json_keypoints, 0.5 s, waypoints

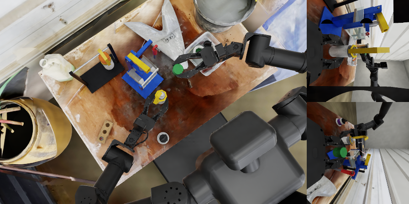R 391 -61 186, 26 92 -30, 96 -26 5, 45. L 340 55 103, 41 -88 -21, -91 -42 0, 50. Camera 226 175 1210, 10 -7 -99, -57 -82 0
{"right": {"points": [359.0, -171.3, 222.5, 359.0, -52.7, 185.0, 422.1, -69.8, 187.9]}, "left": {"points": [289.8, 160.7, 128.9, 308.0, 39.8, 103.2, 371.2, 69.4, 103.2]}}

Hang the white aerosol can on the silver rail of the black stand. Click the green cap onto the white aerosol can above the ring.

{"right": {"points": [378.4, -157.6, 246.8, 398.1, -43.1, 215.2, 417.5, -48.1, 215.4]}, "left": {"points": [296.6, 135.4, 130.2, 330.3, 22.5, 103.8, 355.9, 33.5, 103.9]}}
